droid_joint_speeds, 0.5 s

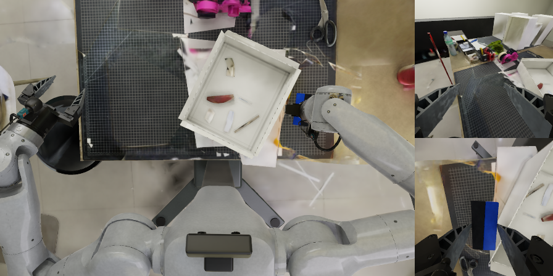R joints 18 -16 -33 -124 -15 -34 72, 297 -257 135, 1 -2 -100, 9 100 -2, 46. L joints 151 -35 -160 -120 -57 41 -37, 359 390 283, 76 -33 -56, -40 -92 0, 83. Camera 287 4 1049, -8 3 -100, 0 -100 -3

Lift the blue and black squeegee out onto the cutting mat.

[-0.39, 0.02, -0.27, 0.18, -0.76, 0.10, -0.62, 1.00, 0.00, 0.00, 0.00, 0.00, 0.00, 0.00, 0.00, 0.00]
